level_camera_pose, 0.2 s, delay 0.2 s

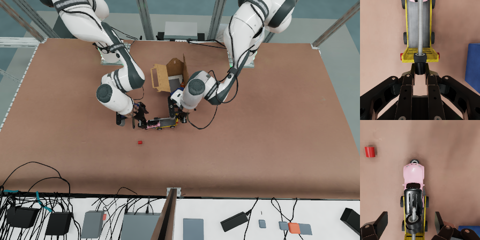R -190 796 272, 23 97 3, -15 0 99, 76. L 6 824 299, -19 98 0, -13 -3 99, 20. Camera 932, 1 95 32, 100 -1 0
R452699318523597503485500599076 L501706325481598500487497599020

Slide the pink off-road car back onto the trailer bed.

R452699318523597504485500599076 L501707323483598499486499599000
